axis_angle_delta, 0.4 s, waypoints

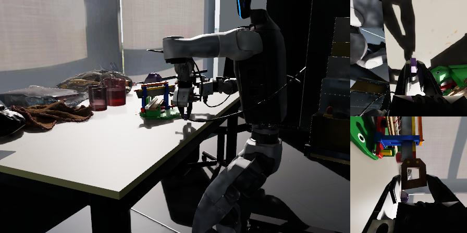R 298 -102 99, 96 26 0, 0 -1 100, 52. L 206 86 27, 4 -15 -99, 97 25 0, 11. Camera -254 1065 312, 44 -86 -26, -89 -46 0

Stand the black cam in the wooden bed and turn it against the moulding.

right position: 0.0 0.0 0.0; rotation: -0.21 0.98 0.02 0.1; gripper: 1.2
left position: -1.9 -0.7 5.6; rotation: -0.89 0.40 0.20 30.3; gripper: 0.0
